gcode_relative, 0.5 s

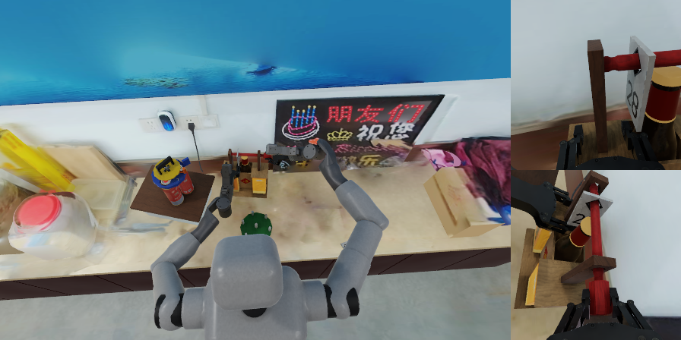R 633 -89 276, 43 68 -59, 86 -11 50, 24. L 654 86 185, 98 -13 -14, -13 -99 0, 50. Camera -85 -13 1249, 55 -1 -83, -5 -100 -2

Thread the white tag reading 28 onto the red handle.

T1 G91 G1 X0.0 Y0.0 Z0.0 A0.0 B0.0 C0.0 S0.0
T2 G91 G1 X0.3 Y1.5 Z-0.1 A0.1 B0.0 C0.3 S0.0
